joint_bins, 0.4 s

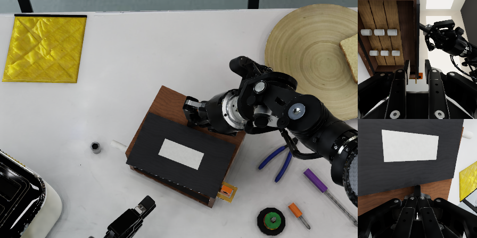R joints 92 -13 -30 60 11 27 -21, 456 -34 147, 18 47 -87, 31 81 50, 0. L joints 6 21 -38 -78 -113 5 42, 292 59 135, 70 -71 0, 0 0 100, 27. Camera 101 5 1175, 33 -1 -94, -3 -100 0

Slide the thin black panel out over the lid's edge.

132 125 128 146 128 114 129 0 128 128 128 128 128 128 128 82
